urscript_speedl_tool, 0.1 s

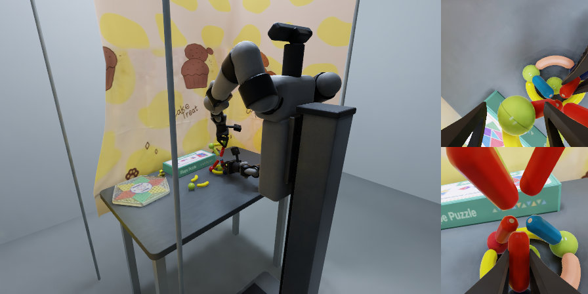R 17 553 1214, -71 18 68, 70 16 69, 17. L 25 446 1283, 18 96 23, -3 23 -97, 55. Camera 607, 0 34 94, 100 0 0

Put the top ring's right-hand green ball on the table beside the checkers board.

speedl(in_tool([0.000, 0.000, 0.000, 0.00, 0.00, 0.00]), a=5) # right
rq_move(255) # right
speedl(in_tool([-0.009, 0.001, 0.000, 0.00, 0.00, 0.00]), a=5) # left
rq_move(94) # left
